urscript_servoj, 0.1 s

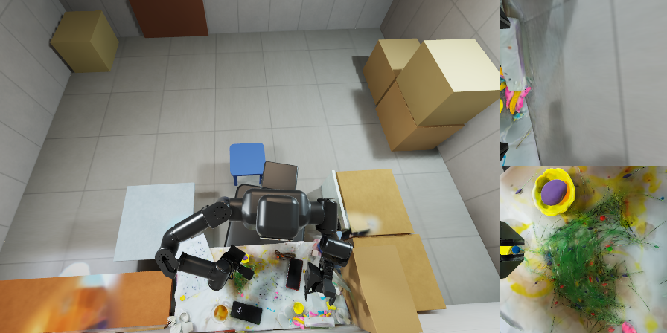R joints -59 -57 98 -130 -106 69 -49, 199 -196 54, 2 -2 -100, 88 -47 3, 7. L joints 25 12 14 -161 31 82 8, 363 231 209, 82 -11 -57, -14 -99 0, 105. Camera 279 -93 1494, -44 -2 -90, -5 100 0
servoj([-1.0361, -0.9973, 1.7018, -2.2720, -1.8510, 1.2018, -0.8587]) # right
rq_move(237) # right
servoj([0.4316, 0.2100, 0.2411, -2.8083, 0.5364, 1.4298, 0.1389]) # left
rq_move(0) # left

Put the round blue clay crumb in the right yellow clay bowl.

servoj([-0.9853, -1.1141, 1.7215, -2.3495, -1.6956, 1.1931, -0.7579]) # right
rq_move(247) # right
